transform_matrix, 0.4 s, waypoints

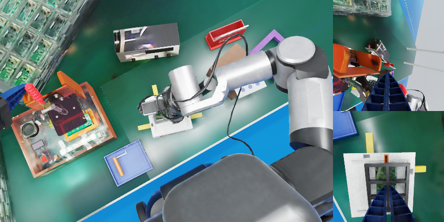R 321 -82 113, 11 17 -98, 96 -28 6, 6. L 511 245 378, 45 -74 -50, 25 -43 87, 0. Camera 179 2 1071, 14 -8 -99, -49 -87 0
right matrix: 0.264 0.958 0.112 0.321 0.944 -0.280 0.173 -0.082 0.197 0.060 -0.979 0.113; gripper: 0.006
left matrix: 0.859 0.249 0.447 0.511 0.512 -0.428 -0.745 0.245 0.006 0.869 -0.495 0.378; gripper: 0.000

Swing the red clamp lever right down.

right matrix: 0.265 0.958 0.113 0.321 0.944 -0.282 0.174 -0.083 0.198 0.061 -0.978 0.109; gripper: 0.000
left matrix: 0.858 0.252 0.447 0.520 0.513 -0.432 -0.742 0.231 0.007 0.866 -0.500 0.366
